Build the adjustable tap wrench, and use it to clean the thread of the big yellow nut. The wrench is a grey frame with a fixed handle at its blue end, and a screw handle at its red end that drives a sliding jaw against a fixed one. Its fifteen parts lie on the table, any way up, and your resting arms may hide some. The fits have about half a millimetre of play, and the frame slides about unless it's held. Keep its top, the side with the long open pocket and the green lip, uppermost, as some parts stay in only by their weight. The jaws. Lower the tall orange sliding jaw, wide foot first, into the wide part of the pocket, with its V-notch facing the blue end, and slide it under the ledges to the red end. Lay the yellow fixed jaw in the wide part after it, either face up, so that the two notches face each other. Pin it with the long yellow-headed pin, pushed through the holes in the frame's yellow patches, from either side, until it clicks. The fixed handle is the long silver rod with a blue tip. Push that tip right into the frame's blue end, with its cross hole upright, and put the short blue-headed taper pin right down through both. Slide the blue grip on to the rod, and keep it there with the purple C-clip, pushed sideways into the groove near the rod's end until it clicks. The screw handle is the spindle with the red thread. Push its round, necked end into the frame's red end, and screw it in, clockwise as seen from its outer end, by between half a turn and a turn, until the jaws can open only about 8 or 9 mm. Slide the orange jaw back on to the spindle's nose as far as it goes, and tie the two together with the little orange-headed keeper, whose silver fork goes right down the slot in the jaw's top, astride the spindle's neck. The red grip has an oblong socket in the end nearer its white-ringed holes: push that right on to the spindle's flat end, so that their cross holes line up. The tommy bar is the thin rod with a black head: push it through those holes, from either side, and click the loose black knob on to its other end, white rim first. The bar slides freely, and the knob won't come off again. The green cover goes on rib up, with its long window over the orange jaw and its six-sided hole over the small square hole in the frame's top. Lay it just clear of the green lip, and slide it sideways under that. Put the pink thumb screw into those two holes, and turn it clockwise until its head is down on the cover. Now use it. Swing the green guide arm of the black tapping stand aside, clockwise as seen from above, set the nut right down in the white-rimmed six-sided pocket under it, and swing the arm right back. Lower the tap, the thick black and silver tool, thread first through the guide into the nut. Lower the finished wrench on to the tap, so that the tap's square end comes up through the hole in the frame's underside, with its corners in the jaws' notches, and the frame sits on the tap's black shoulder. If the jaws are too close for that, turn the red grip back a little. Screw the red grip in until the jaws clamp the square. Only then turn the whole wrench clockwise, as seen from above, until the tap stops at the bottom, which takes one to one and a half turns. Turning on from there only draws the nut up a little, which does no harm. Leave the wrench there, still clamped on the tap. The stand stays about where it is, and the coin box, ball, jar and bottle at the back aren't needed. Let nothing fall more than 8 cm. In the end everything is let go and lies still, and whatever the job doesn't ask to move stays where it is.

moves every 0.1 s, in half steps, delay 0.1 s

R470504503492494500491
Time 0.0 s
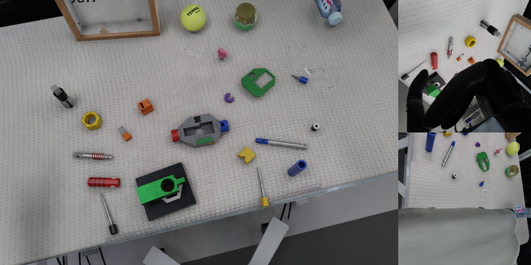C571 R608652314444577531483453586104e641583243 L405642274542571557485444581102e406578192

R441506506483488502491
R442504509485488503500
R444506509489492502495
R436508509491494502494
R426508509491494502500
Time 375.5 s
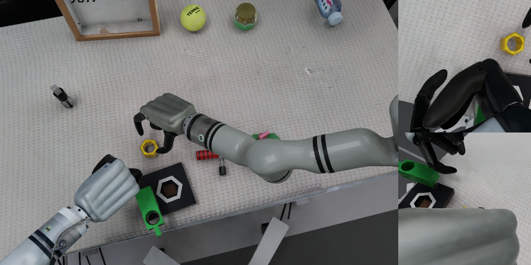C571 R474677303450570449428499570048e576606284 L458672280488596524588500548049e408580217

R488510497502490499500
R491508496500492498500e485492503
R495504497e489490503
hold
hold
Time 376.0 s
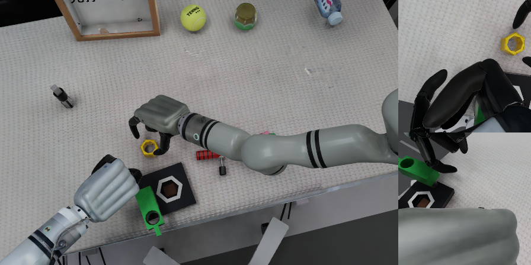C571 R473679302454571446424500565048e574605284 L458672280487596524588500548049e408580217

hold
R501518502
R503538503
R503544497
R499538494
R497522495500500500487
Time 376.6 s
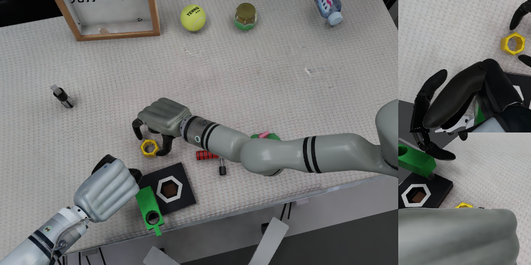C571 R473686303454571447425500566048e574610281 L458672280488596524588500548049e408580217

R497510495500500500487
R497502497500500500460
R500500500500502500461
R500500500500500500467
R499500498500500502467
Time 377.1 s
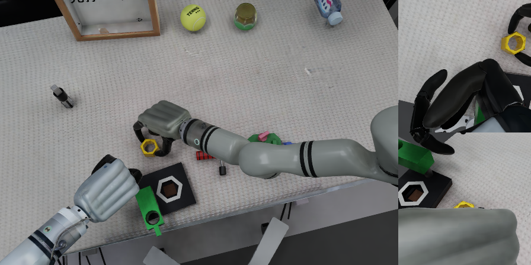C571 R473688303454571447425500566038e573612280 L458672280488596524588500548049e408580217

R499500498500500502467
R500490498e495480511
R500480500e493468519
R499464504
R500456502
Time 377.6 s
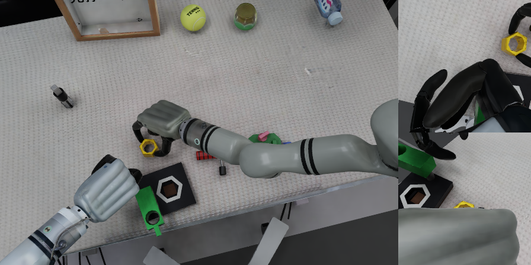C571 R473685303454571447425500566038e572609281 L458672280488596524588500548049e408580217

R500470502
R500490502
hold
hold
hold
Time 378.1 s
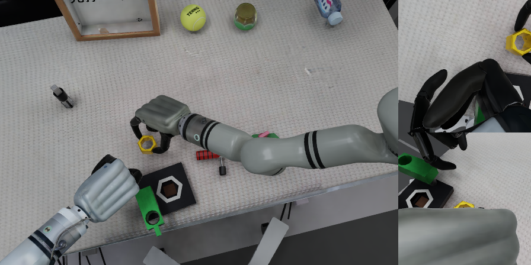C571 R473680303453571447425500566038e573605283 L458672280488596523588500548049e408579217

hold
R507498487506506510490 L479482495
R512496476512512519490 L455462489
R510500478507510514490 L462468495
R518496467511508513490 L470474497
R528490451516510518490 L471472493
R520496453509506515490 L474478498
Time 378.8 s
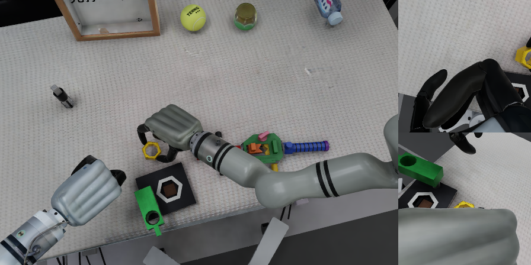C571 R476679297441569458431484571038e580615278 L450665278488597523588499548049e407572215

R522494460505496505490e515502497 L489492502
R528490453506490501490e518486511
R526492451506488499490
R516496475502494500490
R513500481499486494490
